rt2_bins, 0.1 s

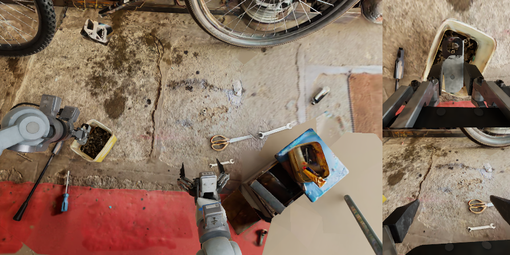R 422 -201 235, 81 14 -57, 16 -99 -2, 101. L 506 196 142, 16 -6 -99, -12 -99 4, 26. Camera 322 -163 1028, 25 -1 -97, 4 -100 2

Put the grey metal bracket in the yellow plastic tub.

0 128 128 128 128 128 128 0 127 128 117 129 130 127 255
